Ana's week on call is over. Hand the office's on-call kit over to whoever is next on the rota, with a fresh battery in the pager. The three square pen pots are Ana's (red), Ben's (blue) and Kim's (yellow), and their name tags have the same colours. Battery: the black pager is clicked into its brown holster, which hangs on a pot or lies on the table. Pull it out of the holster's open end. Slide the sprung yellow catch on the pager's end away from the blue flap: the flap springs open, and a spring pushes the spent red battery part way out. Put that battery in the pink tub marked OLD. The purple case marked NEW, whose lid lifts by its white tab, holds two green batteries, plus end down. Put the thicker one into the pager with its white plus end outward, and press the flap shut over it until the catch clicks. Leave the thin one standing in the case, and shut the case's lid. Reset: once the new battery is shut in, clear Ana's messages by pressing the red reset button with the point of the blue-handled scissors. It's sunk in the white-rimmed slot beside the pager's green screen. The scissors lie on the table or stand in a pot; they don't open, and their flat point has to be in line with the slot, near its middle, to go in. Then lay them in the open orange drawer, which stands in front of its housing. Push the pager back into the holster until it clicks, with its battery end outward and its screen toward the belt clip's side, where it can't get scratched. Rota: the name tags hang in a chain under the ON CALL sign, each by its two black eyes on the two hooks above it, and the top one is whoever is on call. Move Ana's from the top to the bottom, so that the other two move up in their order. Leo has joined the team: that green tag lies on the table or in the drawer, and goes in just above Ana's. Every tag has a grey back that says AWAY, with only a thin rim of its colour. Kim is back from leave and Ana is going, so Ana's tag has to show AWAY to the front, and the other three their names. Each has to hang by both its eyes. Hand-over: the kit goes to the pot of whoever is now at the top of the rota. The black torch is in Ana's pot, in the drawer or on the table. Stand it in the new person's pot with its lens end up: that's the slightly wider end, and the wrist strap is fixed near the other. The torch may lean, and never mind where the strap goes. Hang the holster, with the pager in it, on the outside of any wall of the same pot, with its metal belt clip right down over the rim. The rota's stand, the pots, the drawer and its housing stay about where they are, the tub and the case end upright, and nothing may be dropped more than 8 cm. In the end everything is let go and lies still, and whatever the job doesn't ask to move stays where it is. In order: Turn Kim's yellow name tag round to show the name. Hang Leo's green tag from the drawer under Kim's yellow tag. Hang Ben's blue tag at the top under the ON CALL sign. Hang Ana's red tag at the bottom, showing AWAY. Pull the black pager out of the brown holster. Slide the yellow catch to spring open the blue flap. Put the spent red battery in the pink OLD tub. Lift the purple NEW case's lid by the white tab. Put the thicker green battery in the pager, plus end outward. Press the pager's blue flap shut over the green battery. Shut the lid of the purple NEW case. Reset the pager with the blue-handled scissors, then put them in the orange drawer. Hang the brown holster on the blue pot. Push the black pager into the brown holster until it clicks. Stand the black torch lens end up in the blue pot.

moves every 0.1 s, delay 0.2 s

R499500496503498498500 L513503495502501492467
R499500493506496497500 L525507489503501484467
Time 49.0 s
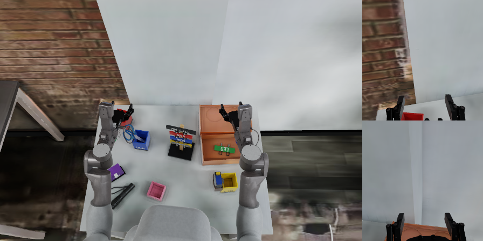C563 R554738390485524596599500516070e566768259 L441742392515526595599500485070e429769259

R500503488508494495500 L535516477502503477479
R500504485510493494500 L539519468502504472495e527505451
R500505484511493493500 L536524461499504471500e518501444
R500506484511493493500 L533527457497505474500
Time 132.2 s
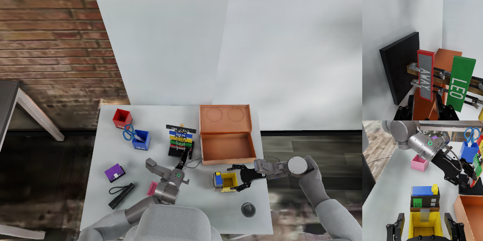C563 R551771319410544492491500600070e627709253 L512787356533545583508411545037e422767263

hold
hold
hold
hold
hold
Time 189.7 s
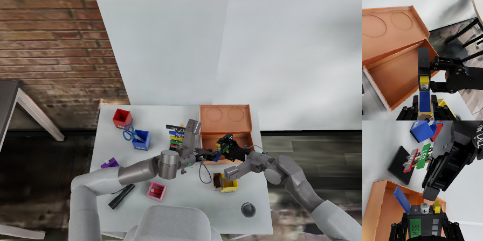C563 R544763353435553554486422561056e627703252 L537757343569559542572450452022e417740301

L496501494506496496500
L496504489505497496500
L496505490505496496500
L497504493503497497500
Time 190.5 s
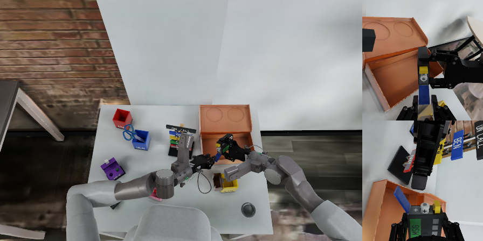C563 R544763353435553554486422560056e627703252 L535758339570548552571449452022e413746294

L501508495504498498478
L502514490507495496478
L506526481508494494489
L510530481510493492500
L514526492504496496500
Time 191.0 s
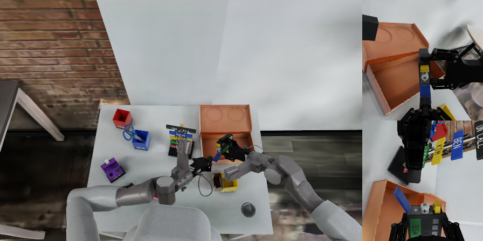C563 R544763353435553554486422560056e627703252 L535760338568537563572450451000e414749290

L516516507
L508493517
L499484517e502498504
L498482516e501498503
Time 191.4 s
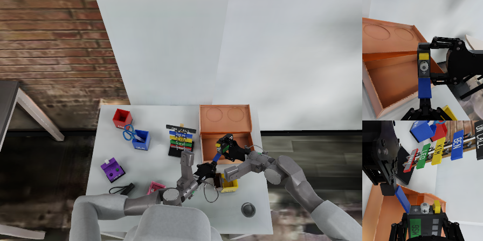C563 R544763353435553554486422560056e627703252 L540767338567533566572449452000e417754287

L500485515
L504489514
L506492515
L507496513
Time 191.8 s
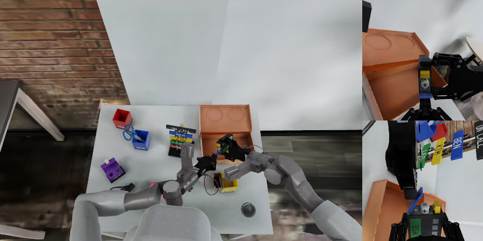C563 R544763353435553554486422560056e627703252 L540761344567533566572449452000e418753289

L506498511
L505499508
L504499507
L503499505
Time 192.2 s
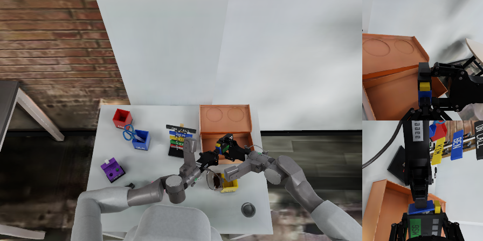C563 R544763353435553554486422560056e627703252 L542761348567532566572449452000e421752291

R498500498 L502499504
L501499503
L501499502
R498499499 L500499502
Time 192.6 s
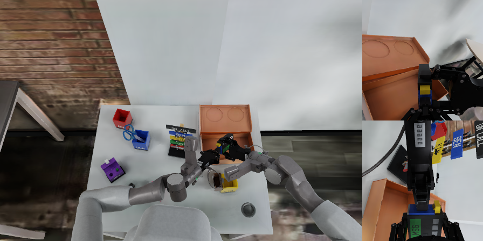C563 R544763353435553554486422560056e627703252 L543761349567532566572449452000e421752291

R498499499 L500499502
R498500499 L500499502
R498500498 L500499502
R498500498 L500499502
R498499499
R498500498
R498500498
R498500498
R498500498
R497500498
R497500498 L495497496
R498500498 L491494493
L490494491
R502501502 L494498493
R503501502 L495499493
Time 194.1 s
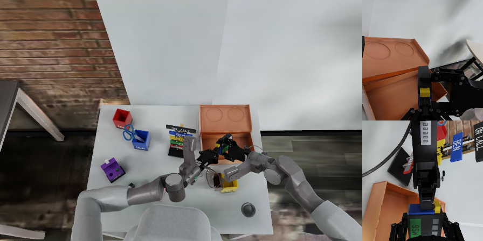C563 R543762352434553554486421560056e627703252 L541758347567532567572450452000e420752291

R503501502 L494498494
R503501502 L494498493
R503501502 L494498493
R503501502 L494498493
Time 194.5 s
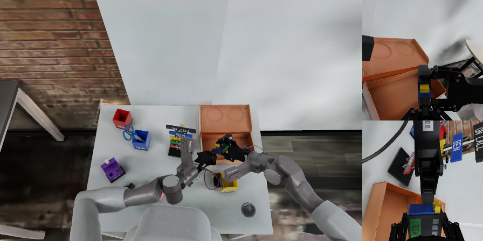C563 R543762352434553554486421560056e627703252 L539757346567532567572450452000e418751290

R503501502 L495498494
R502501502 L497500495
L499501496
L499502497
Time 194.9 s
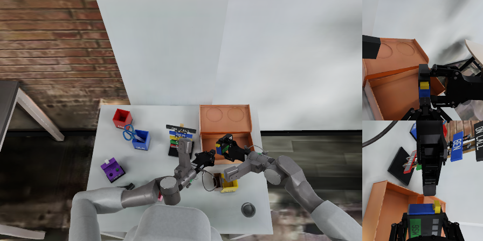C563 R544763353435553554486422560056e627703252 L537756345567532567572449452000e416751290

L499502498
L499502498
L500502497
L500502497
L500501497
L500501497
L500501497
L500501497
L500501497
L500502498
L500502499
hold
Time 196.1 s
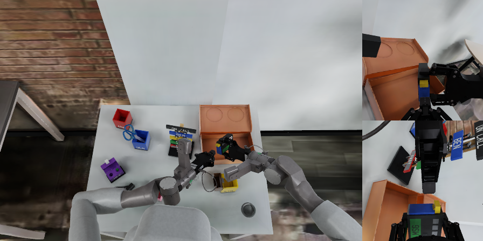C563 R544763353435553554486422560056e627703253 L537756344567532567572449452000e413751289

hold
R492502497496500497490 L487506501502502499529
R484504494493499493490 L476511503504503498529
R470500488492497491490 L459517505505503498522
R465499485490496489490 L452518503506505498505
R462498482490495488490 L445520503506504499500
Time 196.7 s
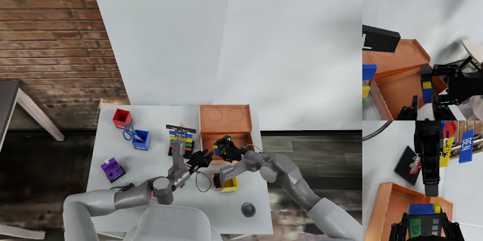C563 R538766350442567546477432570056e626705259 L527760345573525564566450444027e402747282

R463498483491495488490 L444518501505503500500e454478464
R464499482490495488490 L445515498504502501500e460476464
R464501481490496488490 L444512497503501501500
R465504481490498489490 L445510496503501502500
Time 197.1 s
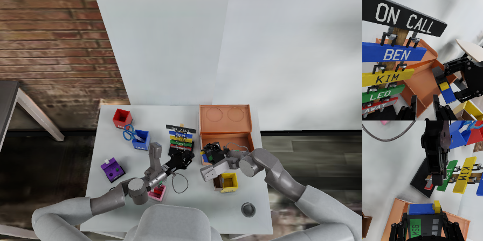C563 R527767343453582533464448577056e621707272 L508766345576520562563454438027e385738272

R466508481489499488490 L444509495503501502500
R469514484488503488490 L445508494503501502500
R470518486488505488490 L444509494503500504500
R474525488488508488490 L444508493502499504500
